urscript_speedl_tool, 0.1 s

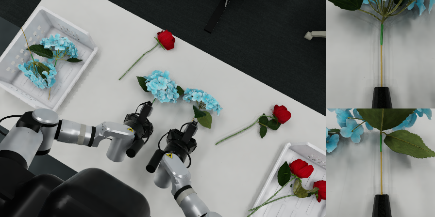R 93 1221 139, 33 71 62, 88 1 -48, 0. L -87 1224 192, 24 86 46, 88 0 -47, 1. Camera 1244, 0 98 20, 100 0 0

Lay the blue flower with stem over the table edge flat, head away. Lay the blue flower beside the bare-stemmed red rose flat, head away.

speedl(in_tool([0.004, -0.004, 0.001, 0.00, 0.00, 0.00]), a=5) # right
rq_move(182) # right
speedl(in_tool([0.000, 0.000, 0.000, 0.01, -0.05, 0.00]), a=5) # left
rq_move(182) # left
